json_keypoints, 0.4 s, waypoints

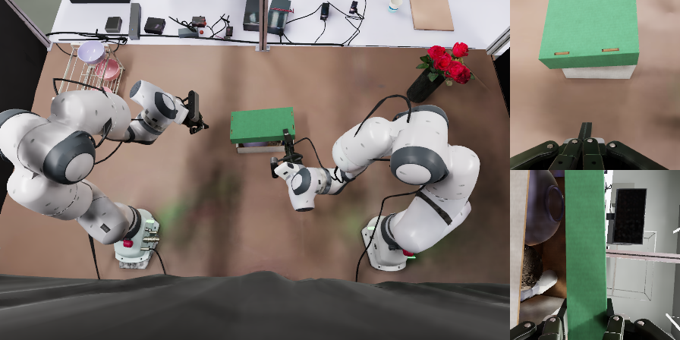R 389 -100 135, 97 18 -18, 16 12 98, 40. L 423 253 131, 4 -53 -85, -100 -8 0, 0. Camera -147 4 1219, 32 2 -95, 3 -100 -1
{"right": {"points": [272.8, -122.5, 155.7, 384.2, -103.9, 105.5, 393.5, -97.0, 163.9]}, "left": {"points": [417.5, 316.6, 232.2, 412.8, 252.3, 130.5, 432.9, 253.9, 130.6]}}

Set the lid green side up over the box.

{"right": {"points": [270.7, -127.0, 127.0, 385.7, -103.7, 99.7, 388.1, -101.3, 119.6]}, "left": {"points": [417.4, 316.6, 232.4, 412.9, 252.4, 130.6, 432.8, 254.0, 130.6]}}
